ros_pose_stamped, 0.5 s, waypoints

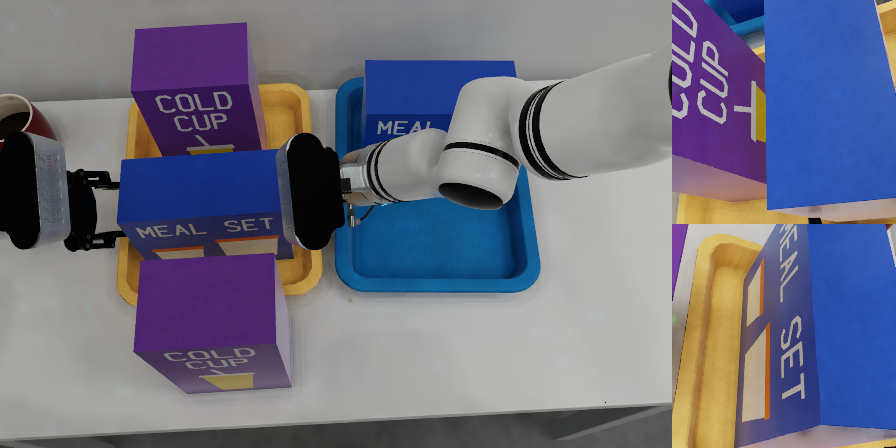R 448 38 120, 38 42 -82, 90 1 43, 50. L 441 266 115, 39 -40 -83, -91 -2 -42, 51. Camera 98 24 772, 42 -3 -91, -7 -100 0
right_pose: {position: {x: 0.4482, y: 0.0384, z: 0.1199}, orientation: {x: 0.636, y: 0.712, z: 0.297, w: 0.003}}
right_gripper: {position: 0.0503}
left_pose: {position: {x: 0.4409, y: 0.2662, z: 0.1155}, orientation: {x: -0.649, y: 0.701, z: -0.294, w: 0.007}}
left_gripper: {position: 0.0507}

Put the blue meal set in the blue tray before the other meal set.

right_pose: {position: {x: 0.4472, y: 0.0678, z: 0.1264}, orientation: {x: 0.633, y: 0.706, z: 0.319, w: -0.014}}
right_gripper: {position: 0.0501}
left_pose: {position: {x: 0.4430, y: 0.2347, z: 0.1220}, orientation: {x: -0.642, y: 0.700, z: -0.314, w: -0.009}}
left_gripper: {position: 0.0498}
